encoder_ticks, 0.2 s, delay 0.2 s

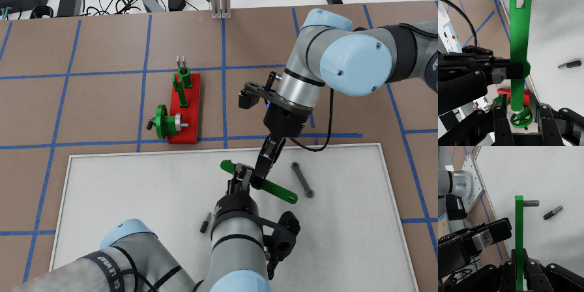R joints 98 -74 98 -77 -64 -61, 373 -68 178, -61 35 -71, 61 -35 -71, 11. L joints -138 -100 -131 1 123 75, 375 -22 190, 74 -4 -67, -61 35 -71, 36. Camera 176 -4 792, 41 2 -91, -2 -100 -4
3162,1209,3159,1177,1316,1355,11,479,905,558,2061,3446,2907,36

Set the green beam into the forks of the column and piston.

3162,1209,3159,1177,1316,1355,0,485,895,561,2073,3441,2913,35
